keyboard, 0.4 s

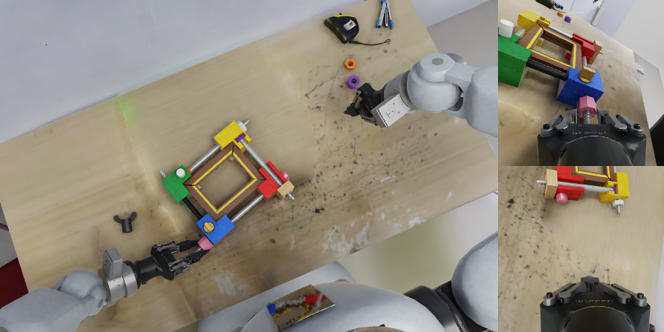R 224 1100 373, -36 92 15, -55 -34 76, 0. L -113 1215 74, 81 46 37, 57 -46 -68, 32. Camera 1239, 0 98 22, 100 0 0

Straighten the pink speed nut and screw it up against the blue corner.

L> d5 r4 s2 k8 q1 l9 x9
